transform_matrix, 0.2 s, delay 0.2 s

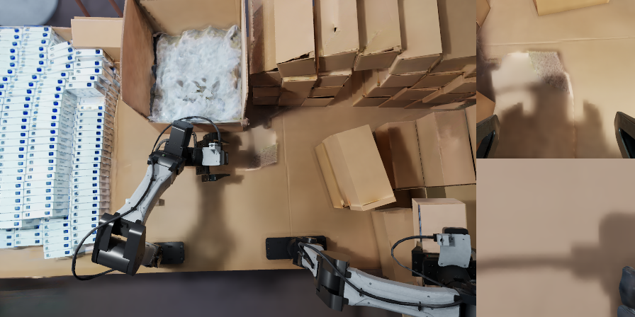R 32 -521 334, 45 -34 -83, -1 -93 37, 94. L 294 -15 106, -1 -82 -57, -100 1 0, 98. Camera 170 -47 1101, 12 -1 -99, -4 -100 0
right matrix: 0.893 -0.015 0.450 0.032 0.154 -0.929 -0.336 -0.521 0.423 0.369 -0.828 0.334; gripper: 0.094
left matrix: -0.012 -1.000 -0.009 0.294 -0.573 0.014 -0.819 -0.015 0.819 -0.004 -0.573 0.106; gripper: 0.098

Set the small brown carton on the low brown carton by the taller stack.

right matrix: 0.920 0.051 0.388 0.010 0.131 -0.974 -0.183 -0.550 0.369 0.219 -0.903 0.256; gripper: 0.091
left matrix: -0.013 -1.000 -0.009 0.294 -0.573 0.014 -0.819 -0.015 0.819 -0.005 -0.573 0.106
